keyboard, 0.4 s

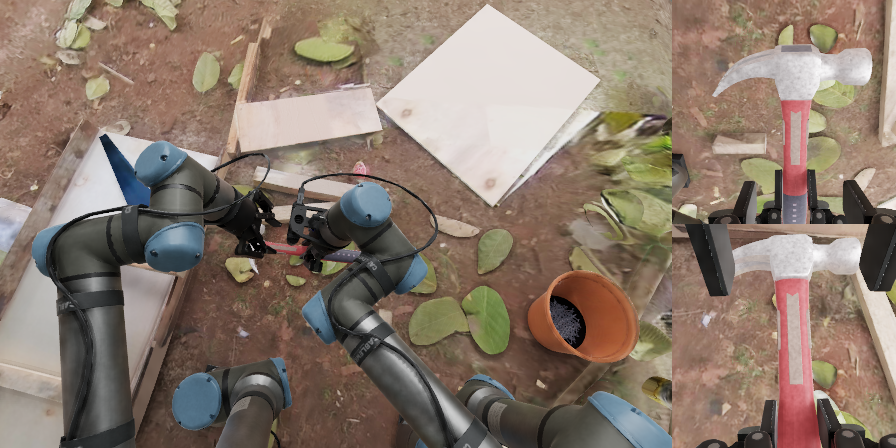R -70 820 266, -42 91 5, 11 0 99, 29. L -137 755 273, 42 91 -5, 12 0 99, 59. Camera 1135, 0 93 38, 100 0 0

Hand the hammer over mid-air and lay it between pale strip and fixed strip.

R> x28 L> d9 f21 s1 x1
